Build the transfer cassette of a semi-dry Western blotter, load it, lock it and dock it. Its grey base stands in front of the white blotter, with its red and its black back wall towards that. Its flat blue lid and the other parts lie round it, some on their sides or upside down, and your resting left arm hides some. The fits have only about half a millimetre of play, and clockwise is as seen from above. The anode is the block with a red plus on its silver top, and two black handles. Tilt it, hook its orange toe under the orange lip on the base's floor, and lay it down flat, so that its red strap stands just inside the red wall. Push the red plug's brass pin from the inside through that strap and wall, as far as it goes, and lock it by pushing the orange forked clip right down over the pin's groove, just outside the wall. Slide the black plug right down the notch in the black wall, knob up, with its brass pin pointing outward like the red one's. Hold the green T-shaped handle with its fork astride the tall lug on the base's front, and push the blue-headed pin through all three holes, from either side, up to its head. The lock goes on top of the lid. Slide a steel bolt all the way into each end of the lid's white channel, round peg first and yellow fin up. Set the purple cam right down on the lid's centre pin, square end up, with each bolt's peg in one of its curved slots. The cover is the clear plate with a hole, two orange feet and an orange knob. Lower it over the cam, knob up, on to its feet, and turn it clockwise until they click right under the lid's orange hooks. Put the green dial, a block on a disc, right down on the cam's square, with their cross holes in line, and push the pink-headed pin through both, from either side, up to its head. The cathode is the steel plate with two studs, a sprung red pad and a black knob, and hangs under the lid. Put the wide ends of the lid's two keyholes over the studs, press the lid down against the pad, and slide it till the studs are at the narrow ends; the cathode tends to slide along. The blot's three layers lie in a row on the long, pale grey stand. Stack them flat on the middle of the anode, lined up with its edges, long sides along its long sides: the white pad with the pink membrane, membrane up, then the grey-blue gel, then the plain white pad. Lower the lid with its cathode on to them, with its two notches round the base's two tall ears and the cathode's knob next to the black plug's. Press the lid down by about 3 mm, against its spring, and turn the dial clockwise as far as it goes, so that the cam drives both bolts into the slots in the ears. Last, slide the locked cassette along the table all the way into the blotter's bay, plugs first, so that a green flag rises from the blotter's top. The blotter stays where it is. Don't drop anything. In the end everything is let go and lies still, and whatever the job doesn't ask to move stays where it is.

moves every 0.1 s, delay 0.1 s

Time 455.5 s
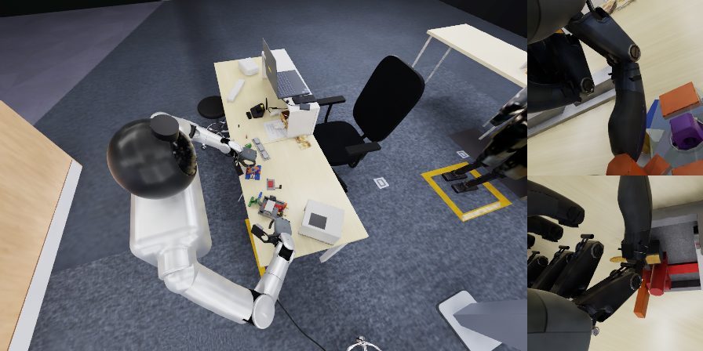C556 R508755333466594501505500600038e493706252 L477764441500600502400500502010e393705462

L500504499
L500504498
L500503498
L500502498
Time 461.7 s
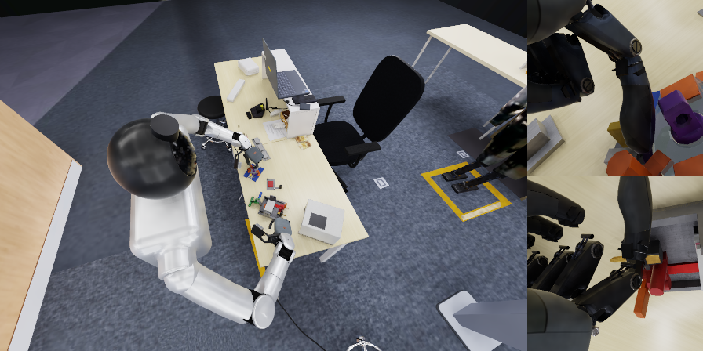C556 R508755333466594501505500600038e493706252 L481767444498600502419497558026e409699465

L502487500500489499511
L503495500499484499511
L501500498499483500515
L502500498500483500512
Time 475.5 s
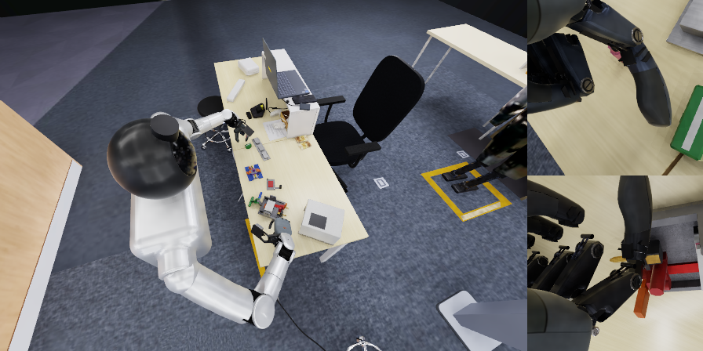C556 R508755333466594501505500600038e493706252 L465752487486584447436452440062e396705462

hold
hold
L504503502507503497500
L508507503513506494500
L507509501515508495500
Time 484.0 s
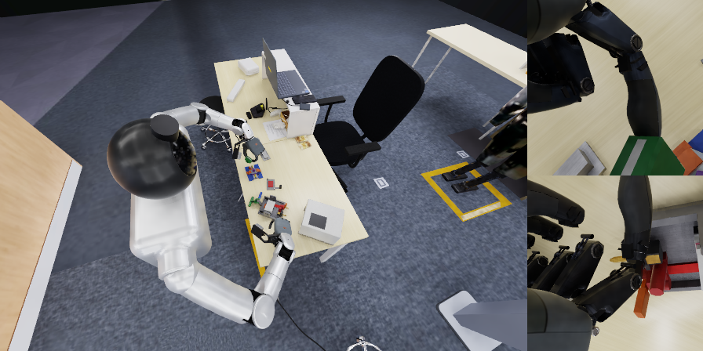C556 R508755333466594501505500600038e493706252 L479743440480598502421482558041e411687474

L504513494499502495490
L503511495499502496490e502501499
L503510496499502496490e503499499
L504507498500502496490
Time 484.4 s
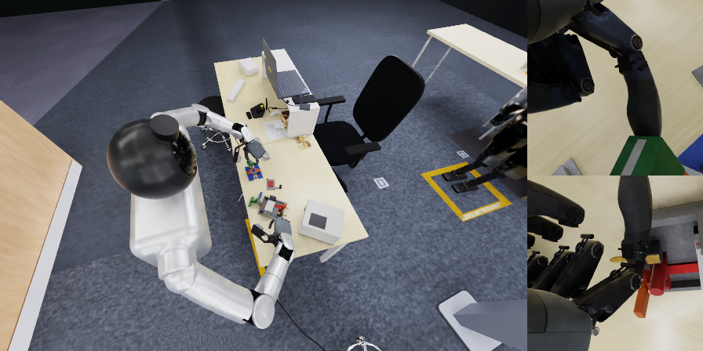C556 R508755333466594501505500600038e493706252 L481748438488599502422489561041e411689472

L504507497500502496490
L503507496499502496490
L501507497
L500506498500501499490
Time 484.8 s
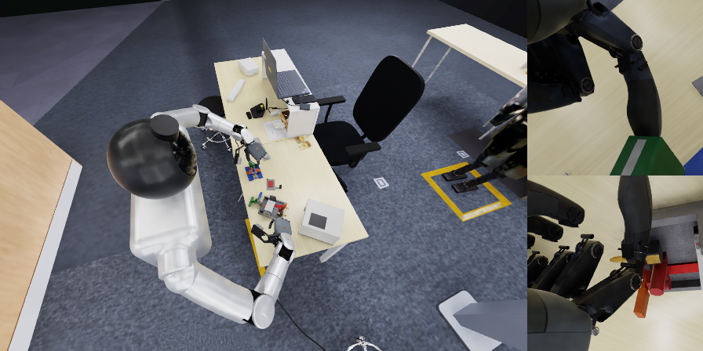C556 R508755333466594501505500600038e493706252 L483750437494600501423494563041e412690472

L500506498
L500507498500500499490
L500506497
L500505498500501499490
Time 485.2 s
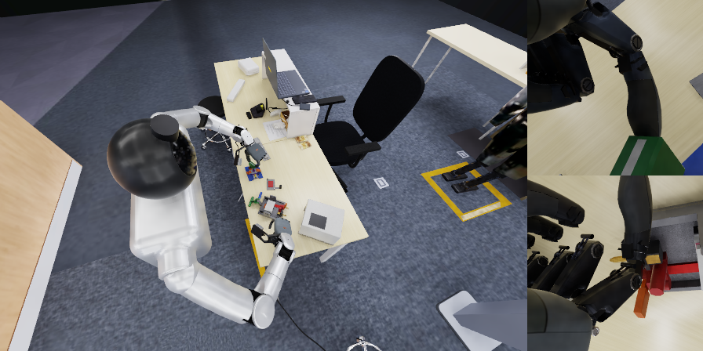C556 R508755333466594501505500600038e493706252 L483752437496600502423496563041e412691471

L500505498
L500505498
L500504498499500499490
L500504499
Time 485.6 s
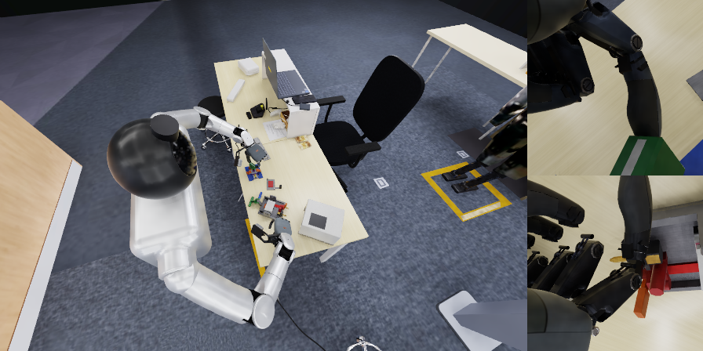C556 R508755333466594501505500600038e493706252 L484753436497600502423497564041e413691470

L499505499e502498500
L500504498500501500490e503498500
L501502500
L502502499500501499490
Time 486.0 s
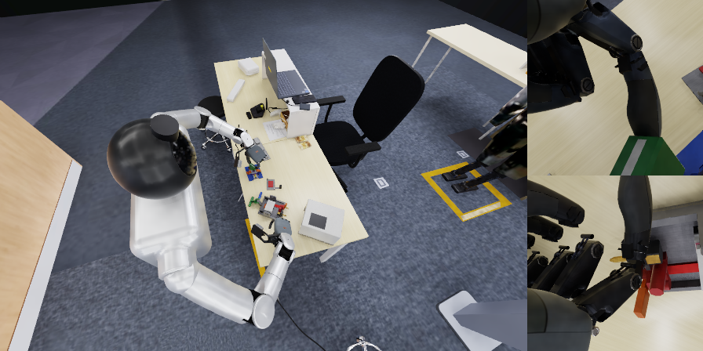C556 R508755333466594501505500600038e493706252 L484755436498600501423497564041e413691470

L501503498
L500504498500500499490
L500504499
L500503499
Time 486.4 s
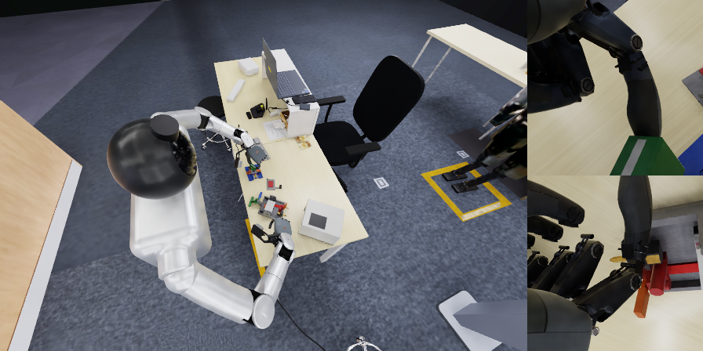C556 R508755333466594501505500600038e493706252 L484756436499600501424499565041e413692470

L500502499
hold
hold
hold
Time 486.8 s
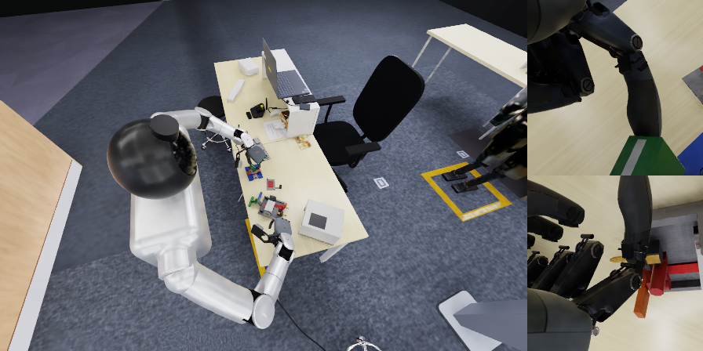C556 R508755333466594501505500600038e493706252 L484756436499600501424499565041e413692469

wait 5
L499501500500500499490
L499502500500500498490
hold
hold
hold
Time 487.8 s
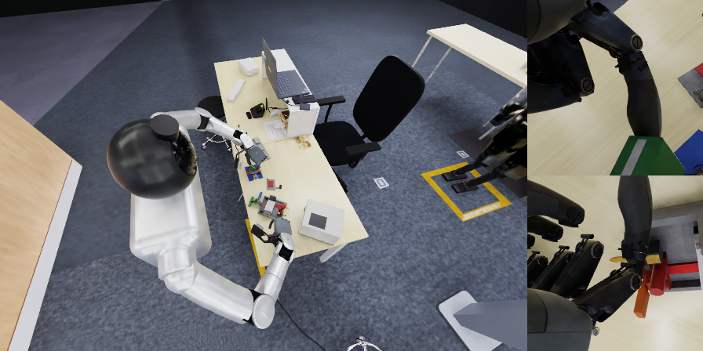C556 R508755333466594501505500600038e493706252 L484757435501600501424500565041e413692469

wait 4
L501499501500499500490
L502499501
hold
hold
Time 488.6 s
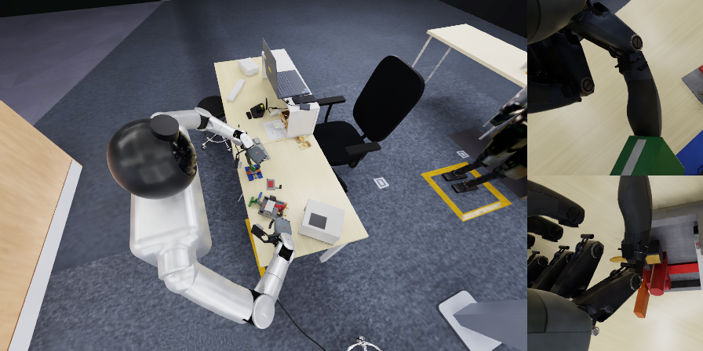C556 R508755333466594501505500600038e493706252 L484757436501600501423500564041e413692469

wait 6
L500501500
L500502500
L500503500
L499504499
L499504499
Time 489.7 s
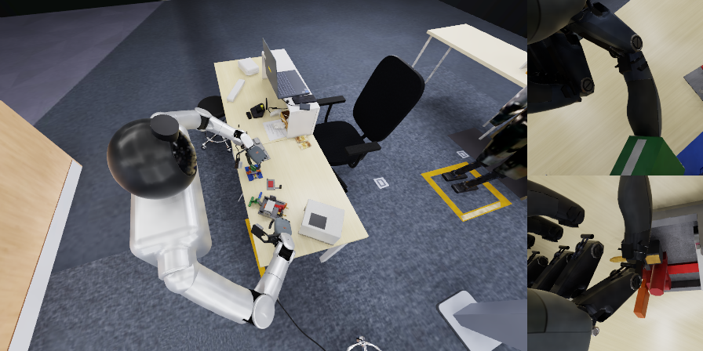C556 R508755333466594501505500600038e493706252 L485757436501600501423500564041e413693469

L499504500
L498504500
L498505499
L498506499
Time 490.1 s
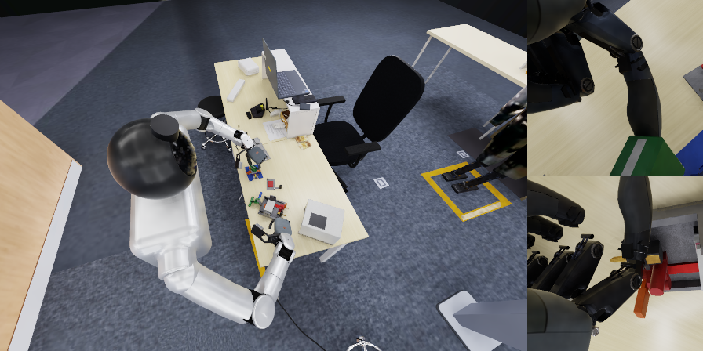C556 R508755333466594501505500600038e493706252 L485758436501600501423500564041e414693469

L498506500
L498505500
L498504499
L498504499
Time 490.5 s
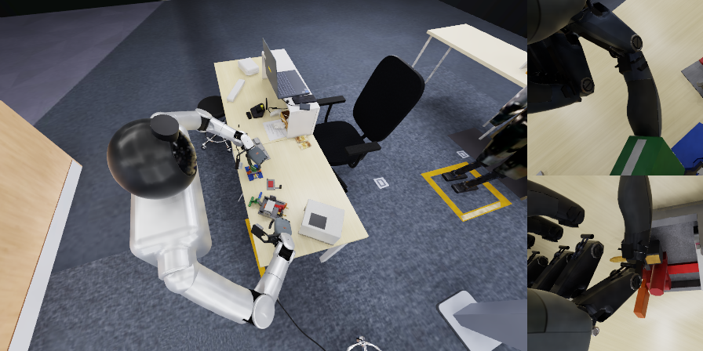C556 R508755333466594501505500600038e493706252 L485759436501600501423500564041e414694468

L498505499
L498506499
L498506499
L498505499
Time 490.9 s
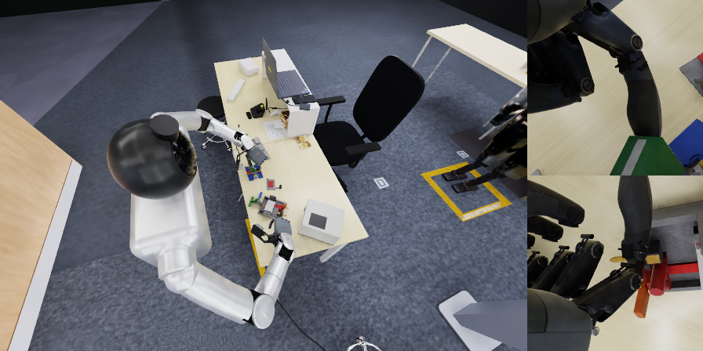C556 R508755333466594501505500600038e493706252 L485761436501600501423500564041e414694468

L498504499
L498503499
L497502499
L497502499
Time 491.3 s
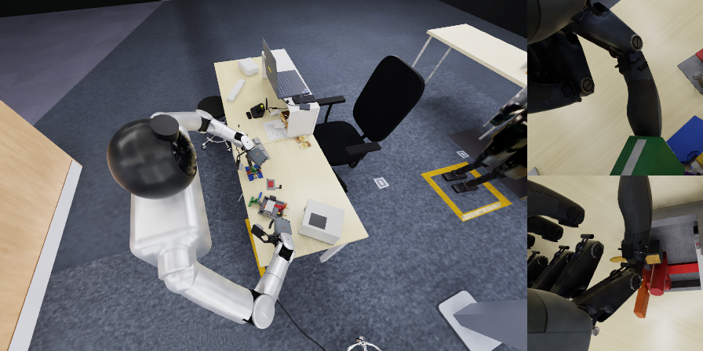C556 R508755333466594501505500600038e493706252 L485761436501600501423500564041e414694467

L498502500
hold
hold
hold
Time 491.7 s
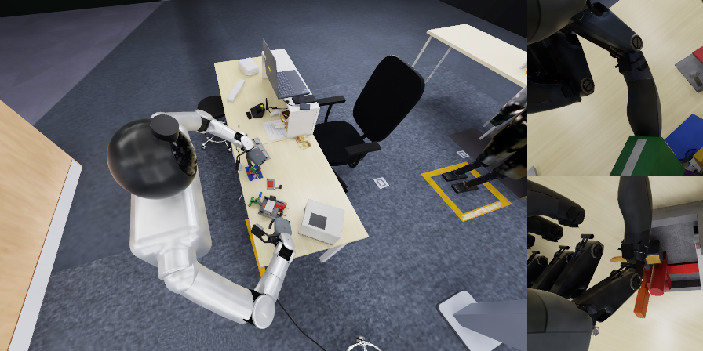C556 R508755333466594501505500600038e493706252 L485762436501600501423500564041e414695467

hold
L499501500500499500530
L499501500500499500530
L499501500500500500519
L501499500500500500507
L501499500500500500505
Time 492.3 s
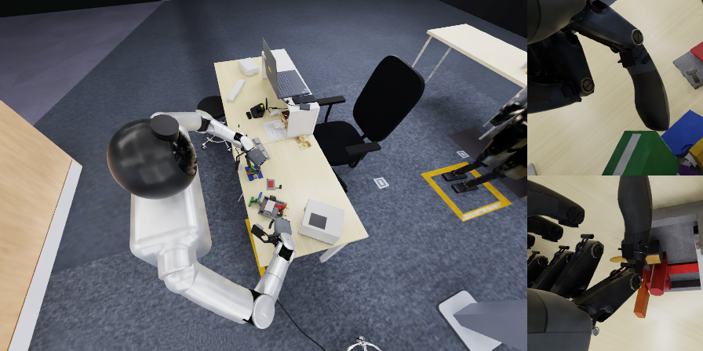C556 R508755333466594501505500600038e493706252 L484762436501600501423500564057e414694467

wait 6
L500488500
L500477501
L499472513501496501496
L496472523502493503500
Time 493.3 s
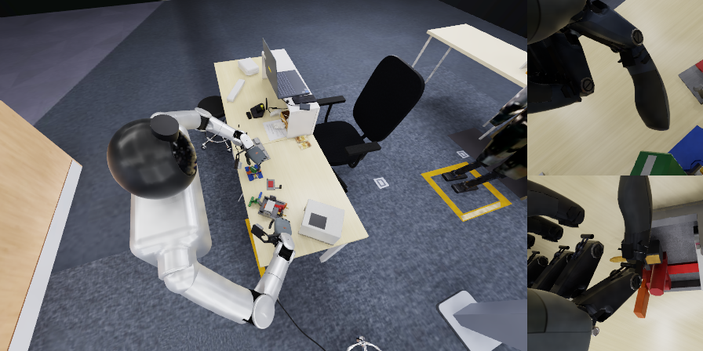C556 R508755333466594501505500600038e493706252 L484756436499600501422499563058e413692470

L496481522502494502500
L497490516502495501500
L497494513502495502500
L497494514501496502500
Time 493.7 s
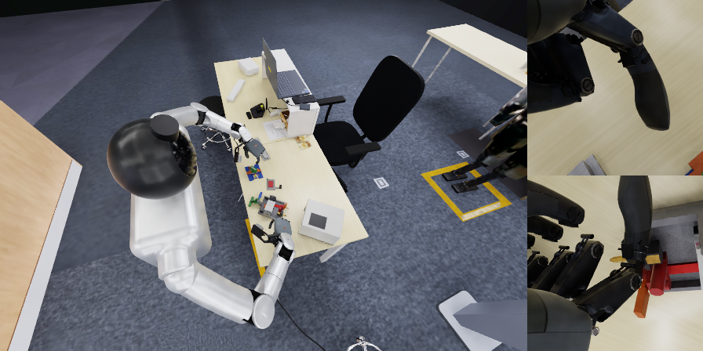C556 R508755333466594501505500600038e493706252 L482750444495600504418494556058e409687474

L497493514501496502500
L497493514502496502500
L498494512502496501500
L498495513501496501500
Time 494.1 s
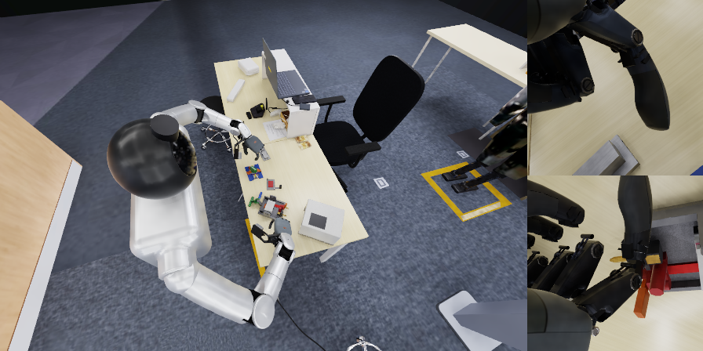C556 R508755333466594501505500600038e493706252 L480748449492599505415490551058e407685476

L497496514501496502500
L497496515501495502500
L497496515501495502500
L497496515502495502500
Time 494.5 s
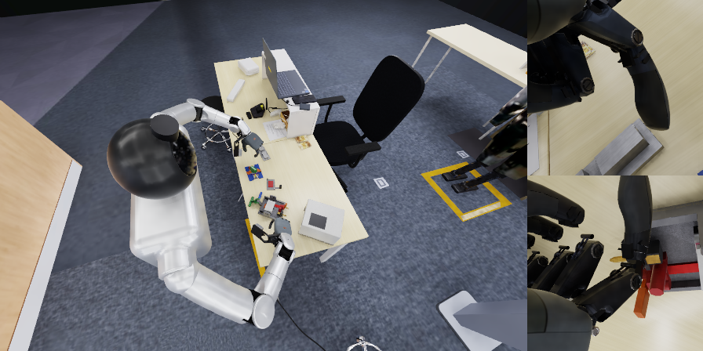C556 R508755333466594501505500600038e493706252 L479746454488599506412487546058e406683477

L498496512502497501500
L498497511501497501492
L497498513501496502492
L497499515502495502500
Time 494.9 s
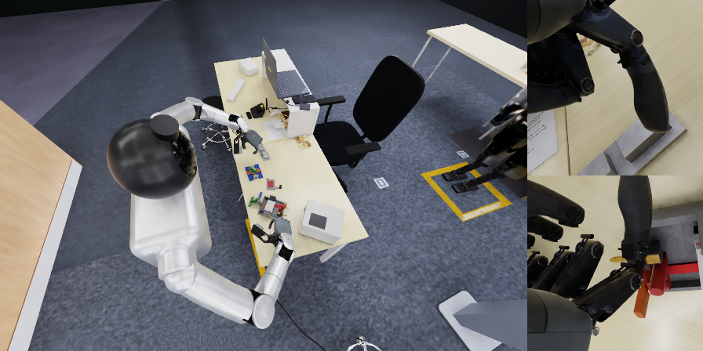C556 R508755333466594501505500600038e493706252 L478745459485599507410483541054e404682478

L497499516502495502500
L497499515501495502500
L498498511501497501500
L498498511501497501495
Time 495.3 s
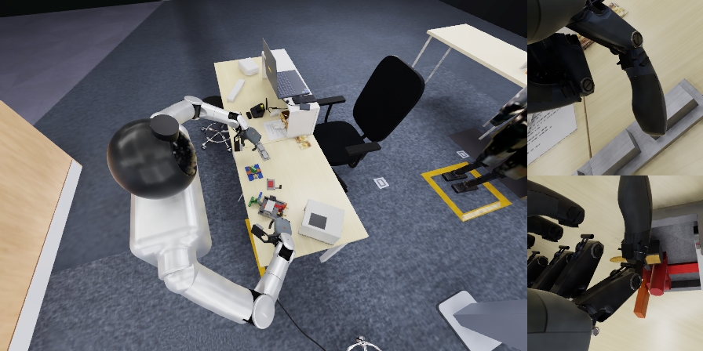C556 R508755333466594501505500600038e493706252 L476745464481598508409480536052e403681479

L497499514502496502495
L497499516502495502500
L497499515501495502500
L497499515501495502500
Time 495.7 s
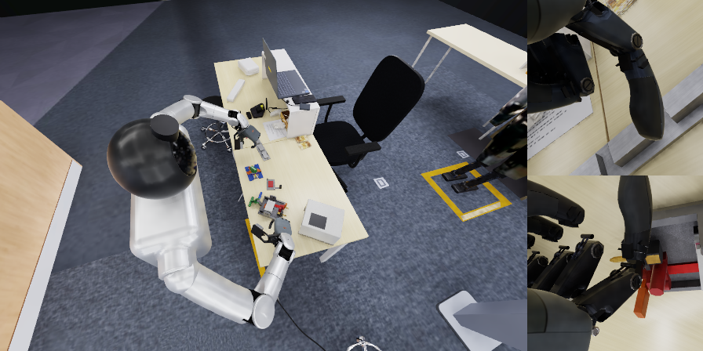C556 R508755333466594501505500600038e493706252 L475745470478597508408476530048e403680479

L498498511501497502500
L498498511502497502494
L497499513502496502494
L497499515502495502500
